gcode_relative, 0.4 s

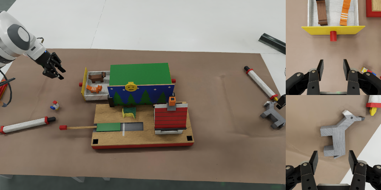R 461 -634 123, -2 -2 -100, 42 -91 1, 58. L 599 421 129, 2 -36 -93, -100 -8 1, 45. Camera -2 -10 827, 57 2 -82, 4 -100 0

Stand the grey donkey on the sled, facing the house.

T1 G91 G1 X-0.2 Y-7.7 Z-21.4 A0.3 B0.1 C1.3 S58.1
T2 G91 G1 X0.0 Y0.0 Z0.0 A0.0 B0.0 C0.0 S44.0
